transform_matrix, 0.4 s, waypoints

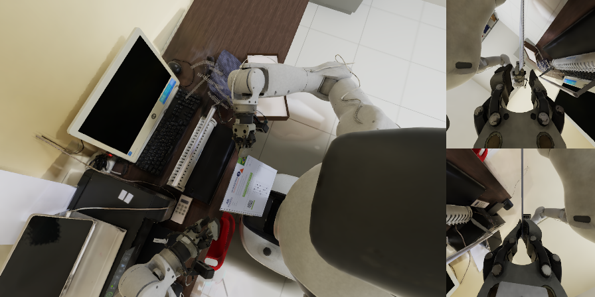R 276 -114 249, -32 83 -45, -78 4 62, 2. L 288 122 263, -37 -79 -49, 77 4 -64, 31. Camera 275 53 960, 10 -23 -97, -92 -39 0
right matrix: -0.537 -0.780 -0.322 0.276 -0.555 0.038 0.831 -0.114 -0.636 0.625 -0.453 0.249; gripper: 0.002
left matrix: -0.523 0.766 -0.375 0.288 0.618 0.038 -0.785 0.122 -0.587 -0.642 -0.493 0.263; gripper: 0.031

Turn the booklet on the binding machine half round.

right matrix: -0.492 -0.795 -0.355 0.279 -0.587 0.002 0.809 -0.106 -0.642 0.607 -0.468 0.255; gripper: 0.000
left matrix: -0.464 0.788 -0.404 0.279 0.651 -0.006 -0.759 0.099 -0.601 -0.615 -0.510 0.249; gripper: 0.030
